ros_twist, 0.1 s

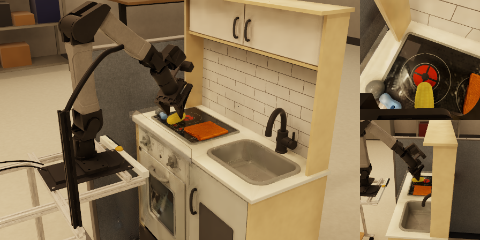R 343 62 33, 56 25 -79, 39 -92 -1, 53. Camera -341 -1091 560, 48 79 -38, 85 -53 -1

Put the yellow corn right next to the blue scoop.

twist: {linear: {x: 0.000, y: 0.000, z: 0.000}, angular: {x: 0.01, y: -0.01, z: 0.04}}
gripper: {position: 0.053}
